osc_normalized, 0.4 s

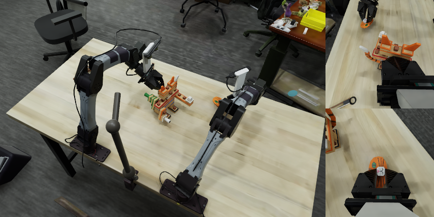R 534 -223 63, 28 67 -69, 88 -47 -10, 25. L 379 56 172, 4 -84 -54, -100 -5 0, 0. Camera -382 -345 1064, 56 29 -78, 47 -88 0

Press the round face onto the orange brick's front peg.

[-0.283, 0.203, 0.443, 0.454, 0.163, -0.553, 1.00, 0.000, 0.000, 0.000, 0.000, 0.000, 0.000, 1.00]
